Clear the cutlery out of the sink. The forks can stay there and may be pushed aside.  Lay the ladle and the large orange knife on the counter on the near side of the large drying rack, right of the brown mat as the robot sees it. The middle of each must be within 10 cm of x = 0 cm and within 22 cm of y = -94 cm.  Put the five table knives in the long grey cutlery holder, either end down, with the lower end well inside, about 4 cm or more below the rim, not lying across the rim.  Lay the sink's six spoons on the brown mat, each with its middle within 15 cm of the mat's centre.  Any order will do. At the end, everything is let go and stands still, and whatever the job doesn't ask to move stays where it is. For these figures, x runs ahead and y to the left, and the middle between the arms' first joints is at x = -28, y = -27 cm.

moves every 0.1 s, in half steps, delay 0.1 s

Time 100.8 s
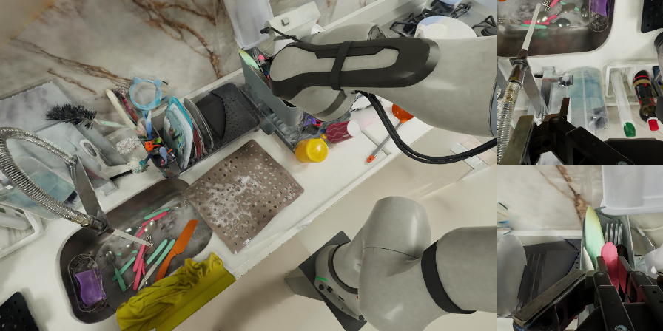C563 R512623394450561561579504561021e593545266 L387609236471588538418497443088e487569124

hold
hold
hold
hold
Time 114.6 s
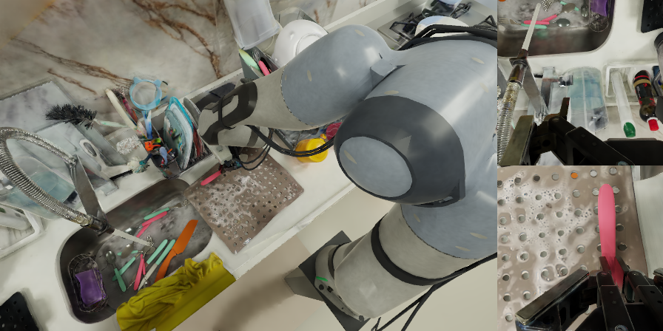C563 R477694338469591473440503580012e548552290 L387609236471588538418497443088e487569124

R484530521504504505490
R483528522505504506490
R482518521505504506490
R483510520505504506490e482508504
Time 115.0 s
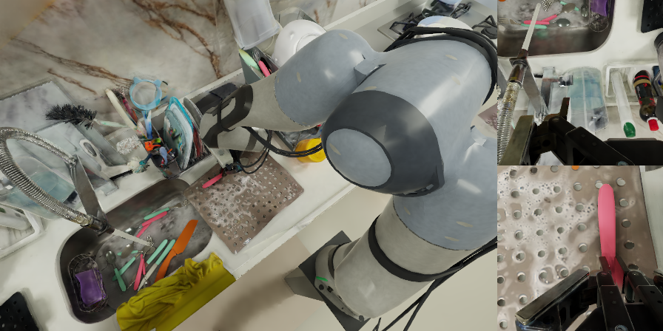C563 R478699338469591473440504580012e546554293 L387609236471588538418497443088e487569124

R484502521505504506490
R486498522505504506490
R487496520506502505490
R487496520506502505490
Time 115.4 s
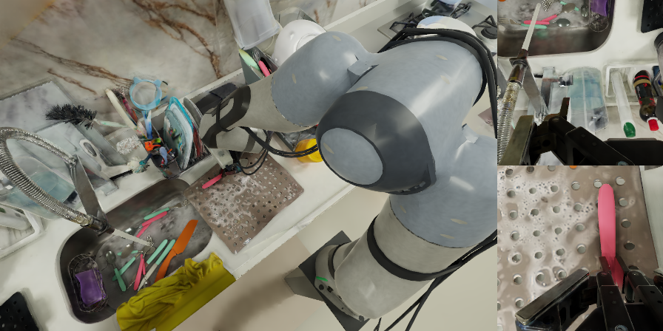C563 R477700338468591473441503581012e545554294 L387609236471588538418497443088e487569124

R490498517505502504490
R494500511
R498502506
hold
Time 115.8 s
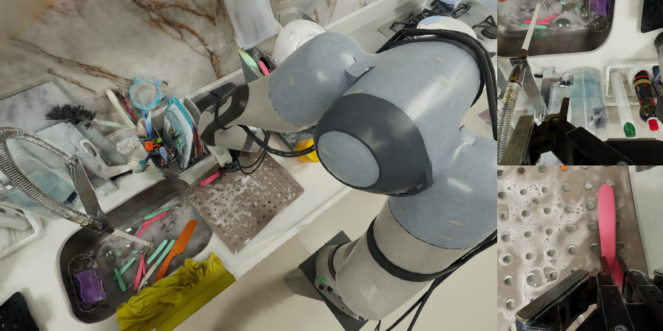C563 R476700340466591475441501581012e544554293 L387609236471588538418497443088e487569124

hold
hold
hold
hold
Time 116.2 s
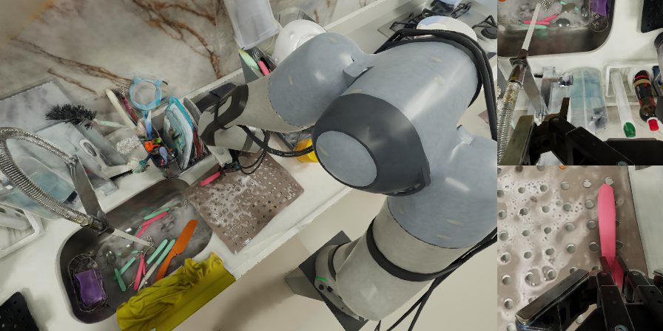C563 R476700341466591475442501581012e544555294 L387609236471588538418497443088e487569124

hold
R498498499500500500514
R500498500500500500511
R500498500500500500511
hold
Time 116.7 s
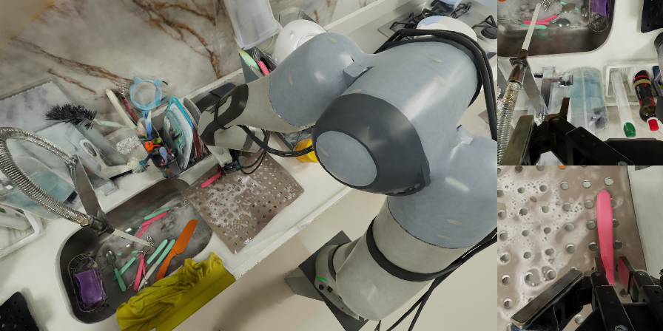C563 R476700341466591475442500581022e544555294 L387609236471588538418497443088e487569124

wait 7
R504478501
R509458504
R512430507500498500500
R518404506503496500500
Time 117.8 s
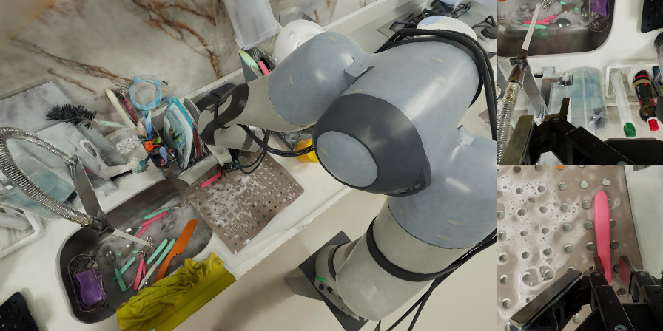C563 R475699342466591476442500581023e544554293 L387609236471588538418497443088e487569124

R498410483514474498500
R474426461525454496500
R441460429539426494500
R415488404549402494500
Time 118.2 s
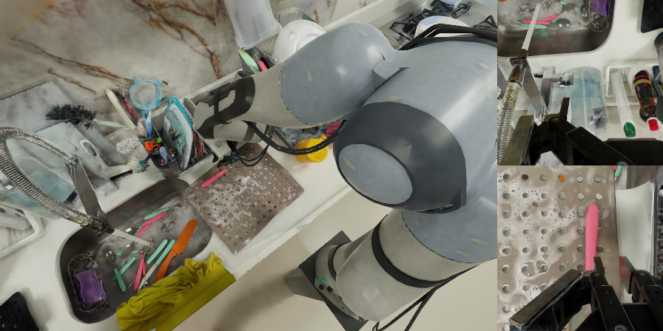C563 R472688342468592478431493572023e547551287 L387609236471588538418497443088e487569124

R407510401555392496500
R409520407554392498500
R419528422548394499500
R425534437545398496500
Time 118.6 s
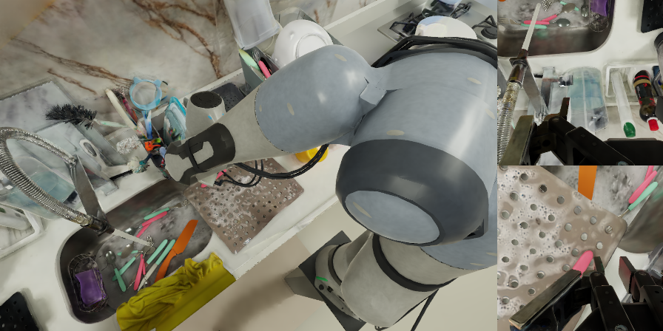C563 R456687327477597489405480523023e543550282 L387609236471588538418497443088e487569124

R430542450541404496500
R430546457538408496500
R429550462535412496500
R430556467535412496500
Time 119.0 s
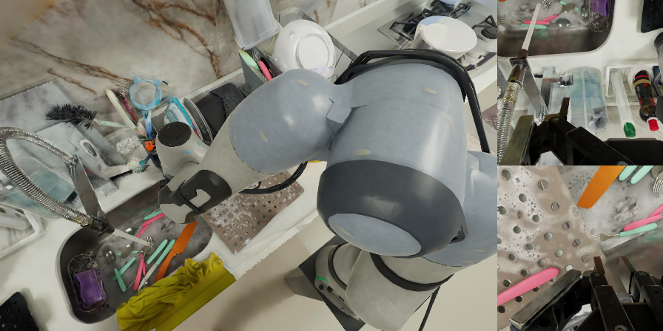C563 R445692316482598500406482470023e536553280 L387609236471588538418497443088e487569124

R433562473536414495500
R435568474535414494500
R436572475535414494500
R435574477536414492500
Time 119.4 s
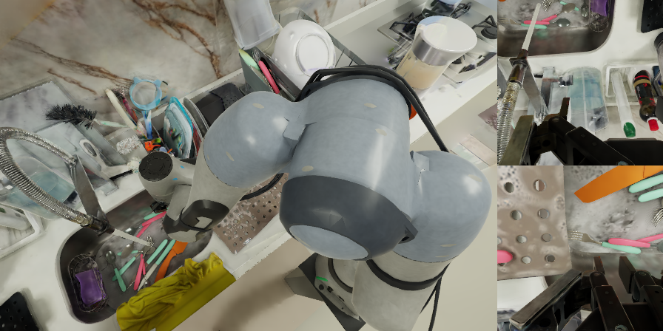C563 R436700310482598509429493430023e527558280 L387609236471588538418497443088e487569124

R434578478536414492500
R433580480536414492500
R427590481540408493500
R423598483544404491500
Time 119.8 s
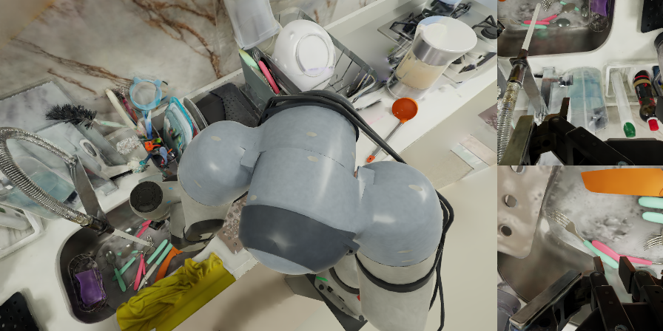C563 R427710305479596517465510407023e516567277 L387609236471588538418497443088e487569124

R416606485547402490500
R411612486548402489500
R410604493545414486500
R410596500542426487500
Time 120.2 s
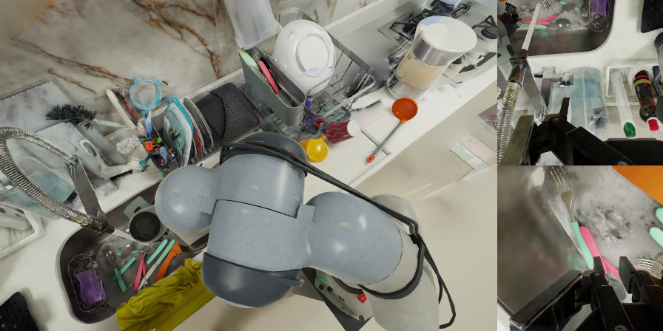C563 R417724301474593527513531406023e503580269 L387609236471588538418497443088e487569124

R420576507534444488500
R431558516530458490500
R456534519520474493500
R474516518515486496500
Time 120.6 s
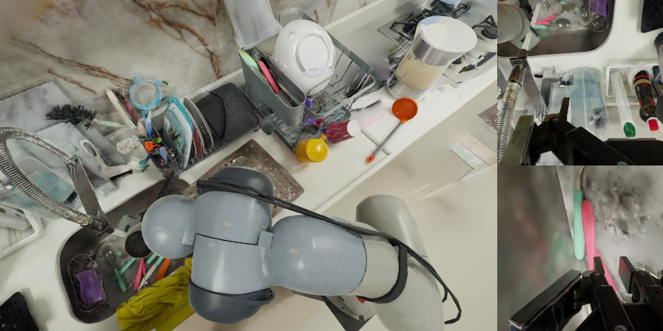C563 R406735299471590533539543419023e496594264 L387609236471588538418497443088e487569124

R488504516510492497500
R499498514507494498500
R502498514507496498500
R505500514507496498500
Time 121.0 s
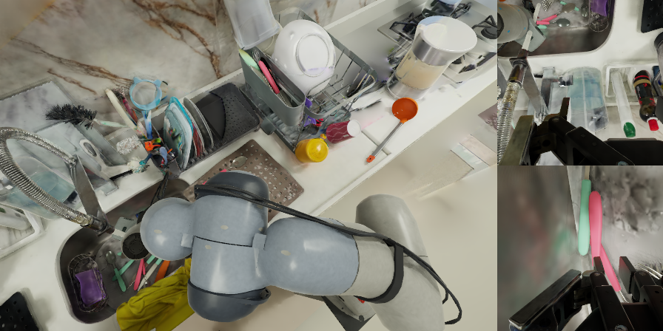C563 R403737300470589534542545421023e494597264 L387609236471588538418497443088e487569124

R504500511504498498500
R502500507
hold
hold
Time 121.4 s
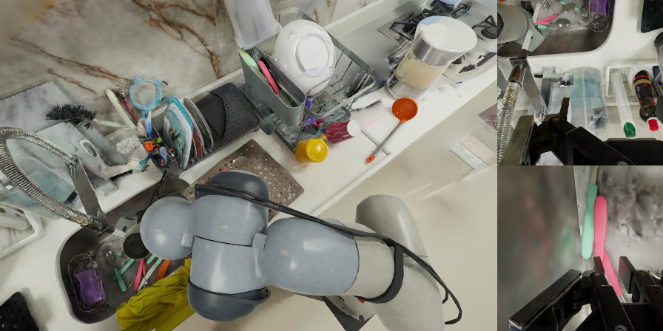C563 R404736302470588536545546423023e494597264 L387609236471588538418497443088e487569124

hold
hold
R494520508
R485538516
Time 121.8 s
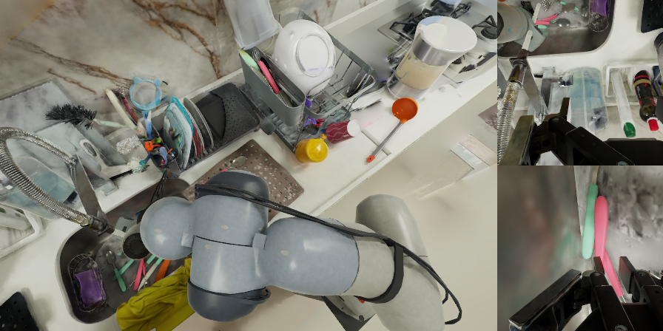C563 R404736302470588536544546423023e494598265 L387609236471588538418497443088e487569124

R478558523
R472574527
R474568521
R476558515
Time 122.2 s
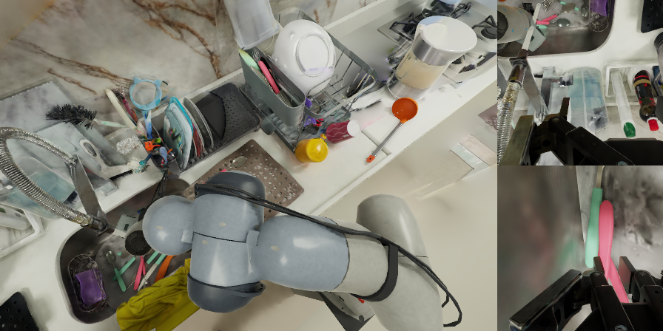C563 R402742306471588537543547423023e493603267 L387609236471588538418497443088e487569124

R478542509
R479532504
R482526501
R483526502
